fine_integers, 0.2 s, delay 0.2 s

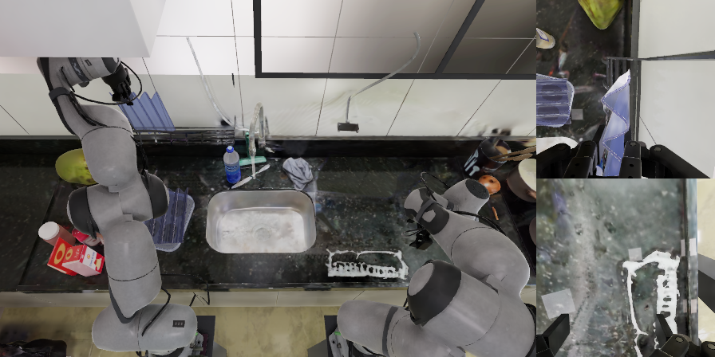R 328 -520 160, 2 12 -99, -99 14 0, 88. L 718 480 430, 13 -2 -99, 99 2 13, 23. Camera -103 9 1257, 52 -1 -86, 0 -100 1
32779,-51978,16037,-19971,23012,1245,8840,71761,47952,42957,21303,21610,1224,2301

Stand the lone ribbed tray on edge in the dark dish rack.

32782,-51978,16037,-19967,23018,1239,8840,71911,48070,41653,21523,21594,1335,0
